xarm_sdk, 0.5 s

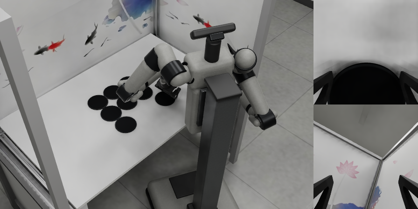R 253 -161 362, 35 35 87, 8 -94 34, 90. L 382 44 16, 15 -26 -95, -87 -50 0, 90. Base. Camera -1103 600 1573, 66 -21 -72, -31 -95 0
right.set_servo_cartesian([253.0, -161.2, 361.8, 21.3, -21.0, 177.2])
right.set_gripper_position(847)
left.set_servo_cartesian([381.9, 44.0, 15.9, -179.9, -17.3, -60.0])
left.set_gripper_position(848)
base.move(0.0, 0.0, 0.0)

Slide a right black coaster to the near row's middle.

right.set_servo_cartesian([252.9, -161.2, 361.8, 21.3, -20.9, 177.2])
right.set_gripper_position(842)
left.set_servo_cartesian([364.0, 79.5, 15.5, -179.7, -17.4, -60.7])
left.set_gripper_position(842)
base.move(0.0, 0.0, -0.1)
